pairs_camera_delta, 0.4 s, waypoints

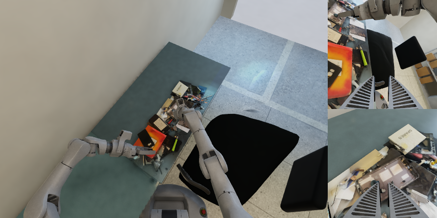R 91 12 1427, -15 -8 99, 96 -25 12, 18. L -69 237 1125, 84 19 52, 50 13 -86, 31. Camera 1279, -1 -50 -87

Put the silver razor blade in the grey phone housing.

R: position x=+25 y=-12 z=-24 rotation rx=+4.9 ry=+2.1 rz=+7.9 grip=+26 | L: position x=+0 y=+0 z=+0 rotation rx=+0.0 ry=+0.0 rz=+0.0 grip=+1
